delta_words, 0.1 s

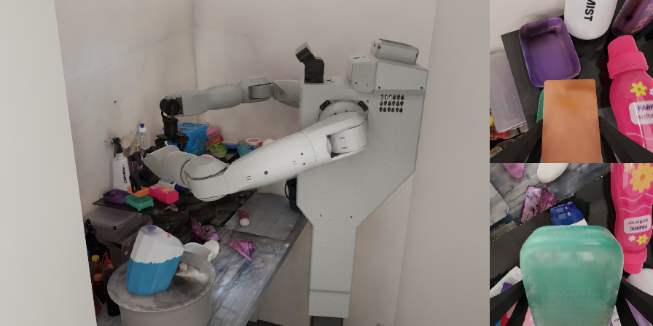R -303 642 1858, 1 100 0, -77 1 -63, 78. L -414 722 1693, -44 77 46, 71 -1 71, 51. Base. Camera 1077, 0 34 94, 100 0 0

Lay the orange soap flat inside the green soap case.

R right 0 tipaway 0 close 5 L up 9 near 5 tipaway 1 cw 2 tipleft 1 close 5 B500500500
